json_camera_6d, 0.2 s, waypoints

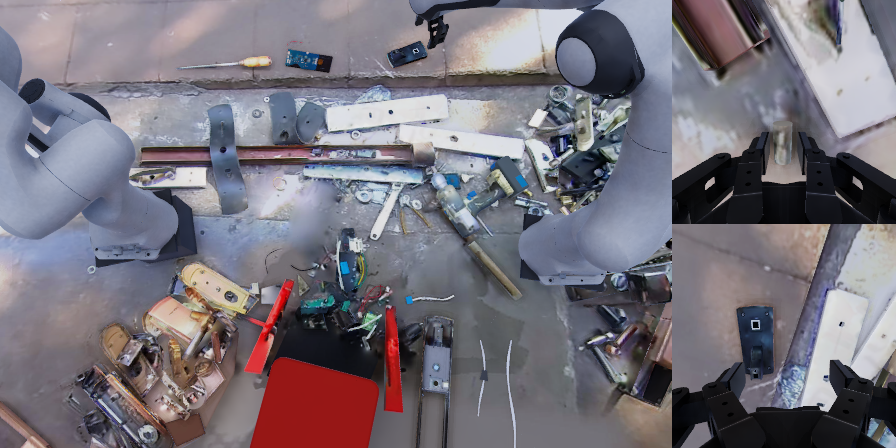R 243 -519 1082, 0 25 97, 36 90 -23, 73. L -682 -216 1205, 0 25 97, -48 85 -22, 26. Camera 1141, 0 -25 -97
{"right": {"position": [0.243, -0.519, 1.082], "rotation": [0.934, -0.345, 0.087, 0.356, 0.904, -0.235], "gripper": 0.073}, "left": {"position": [-0.682, -0.216, 1.205], "rotation": [0.875, 0.471, -0.116, -0.485, 0.847, -0.219], "gripper": 0.026}}

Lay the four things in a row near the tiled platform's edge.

{"right": {"position": [0.243, -0.518, 1.083], "rotation": [0.934, -0.345, 0.087, 0.356, 0.904, -0.235], "gripper": 0.073}, "left": {"position": [-0.682, -0.216, 1.205], "rotation": [0.875, 0.470, -0.116, -0.484, 0.848, -0.217], "gripper": 0.000}}
